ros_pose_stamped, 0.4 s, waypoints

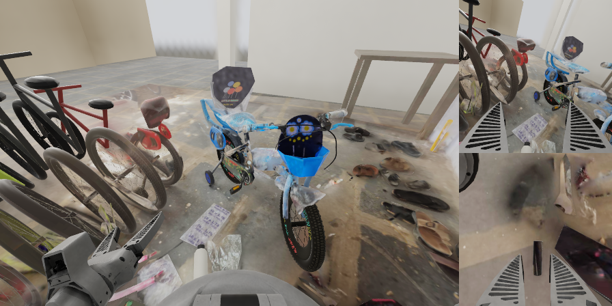R 207 -467 58, 11 13 -99, 77 -64 0, 52. L 345 263 569, 95 1 -33, 12 -94 32, 119. Base. Camera 40 25 997, 83 0 -56, 0 -100 0
right_pose: {position: {x: 0.2070, y: -0.4667, z: 0.0581}, orientation: {x: -0.903, y: -0.422, z: -0.079, w: 0.035}}
right_gripper: {position: 0.0524}
left_pose: {position: {x: 0.3450, y: 0.2634, z: 0.5686}, orientation: {x: 0.802, y: 0.142, z: 0.573, w: 0.095}}
left_gripper: {position: 0.1190}
base: {forward: 0.0000, left: 0.0000, turn_left: 0.000}

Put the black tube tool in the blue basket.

right_pose: {position: {x: 0.2050, y: -0.4657, z: 0.0573}, orientation: {x: -0.903, y: -0.422, z: -0.079, w: 0.035}}
right_gripper: {position: 0.0527}
base: {forward: 0.0003, left: 0.0001, turn_left: 0.001}
